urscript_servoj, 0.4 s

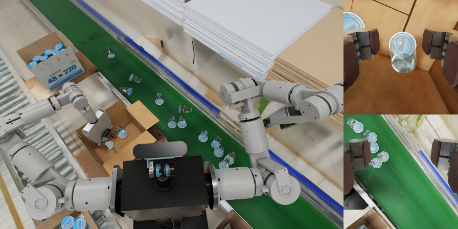R joints -145 -102 99 104 10 147 -158, 260 -511 439, 30 -1 -95, -3 -100 0, 101. L joints -25 45 22 -104 74 -80 -114, 399 349 109, 3 -3 -100, -84 53 -4, 79. Camera -196 -26 1313, 54 -2 -84, -7 -100 -2
servoj([-2.5229, -1.7773, 1.7275, 1.8237, 0.1769, 2.5724, -2.7547]) # right
rq_move(0) # right
servoj([-0.4304, 0.7796, 0.3892, -1.8195, 1.2994, -1.3944, -1.9860]) # left
rq_move(59) # left

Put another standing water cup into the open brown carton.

servoj([-0.5856, 0.9891, 0.2549, -1.6554, 1.0377, -1.4524, -2.1634]) # left
rq_move(60) # left
